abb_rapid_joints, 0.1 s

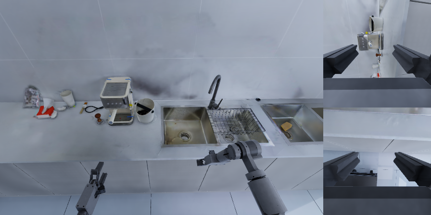R joints 106 -100 -80 -88 -6 81 7, 535 -264 234, 34 2 -94, 6 -100 0, 74. L joints 99 84 -32 -69 97 71 -39, 472 297 313, 98 -8 -17, -17 2 -99, 74. Torso joints 117. Base. Camera 105 2 1074, 73 0 -68, 0 -100 0
T_ROB_R: MoveAbsJ [106.2,-100.1,-80.3,-87.8,-6.3,80.7,7.1], vmax, fine, tool0;
T_ROB_R: g_MoveTo 74.2;
T_ROB_L: MoveAbsJ [99.1,84.0,-31.9,-68.5,96.7,70.7,-38.7], vmax, fine, tool0;
T_ROB_L: g_MoveTo 74.2;
Set_torso [117.0];
Set_base [0.0,0.0,0.0];

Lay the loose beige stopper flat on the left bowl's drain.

Set_base [10.0,1.1,0.0];
